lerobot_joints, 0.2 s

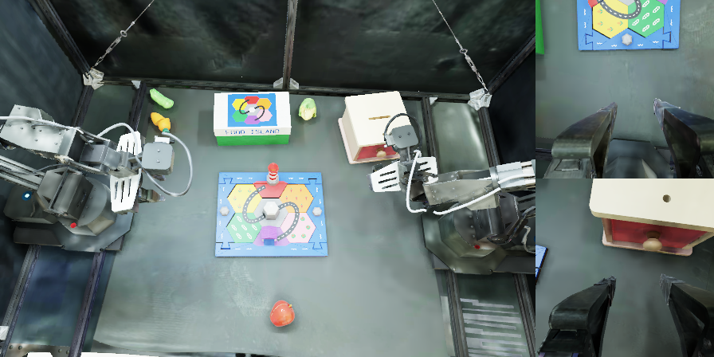R joints -2 -22 60 -51 53 102, 135 -260 96, 62 15 -77, 31 -95 7, 43. L joints -7 -43 42 7 67 -14, 0 249 210, 8 -41 -91, -99 -10 -4, 36. Camera -271 19 890, 41 1 -91, 5 -100 1
{"right_j1.pos": -2.3, "right_j2.pos": -22.5, "right_j3.pos": 60.0, "right_j4.pos": -50.8, "right_j5.pos": 53.0, "right_j6.pos": 101.5, "right_grip.pos": 72, "left_j1.pos": -6.8, "left_j2.pos": -43.3, "left_j3.pos": 42.4, "left_j4.pos": 7.3, "left_j5.pos": 66.9, "left_j6.pos": -14.3, "left_grip.pos": 60}

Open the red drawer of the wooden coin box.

{"right_j1.pos": -3.2, "right_j2.pos": -20.3, "right_j3.pos": 60.6, "right_j4.pos": -53.9, "right_j5.pos": 53.8, "right_j6.pos": 107.6, "right_grip.pos": 73, "left_j1.pos": -6.8, "left_j2.pos": -43.3, "left_j3.pos": 42.4, "left_j4.pos": 7.3, "left_j5.pos": 66.9, "left_j6.pos": -14.3, "left_grip.pos": 62}
